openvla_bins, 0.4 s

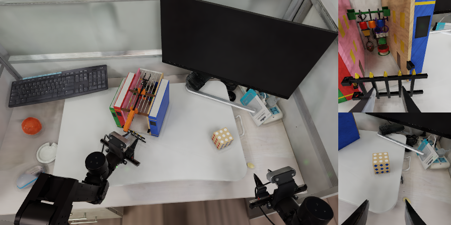R 290 194 706, -24 -55 80, 96 -23 13, 46. L -139 94 866, 54 -64 55, 84 48 -26, 36. Camera 851, 0 -49 -87

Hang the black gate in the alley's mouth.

128 128 128 128 128 128 135 130 120 134 128 128 128 73
